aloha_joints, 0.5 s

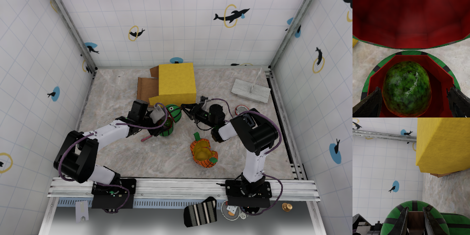R joints 31 109 36 68 -27 81, 362 -15 139, 55 83 -8, 6 -13 -99, 15. L joints -26 84 41 -7 24 23, 293 90 91, 36 -61 -71, -85 -53 3, 66. Camera -165 -14 946, 50 4 -87, 2 -100 -3
[-0.461, 1.466, 0.709, -0.124, 0.417, 0.403, 0.71, 0.538, 1.905, 0.626, 1.190, -0.477, 1.411, 0.16]

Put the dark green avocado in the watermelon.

[-0.343, 1.230, 0.778, -0.508, 0.529, 0.543, 0.72, 0.544, 1.906, 0.627, 1.183, -0.473, 1.408, 0.00]
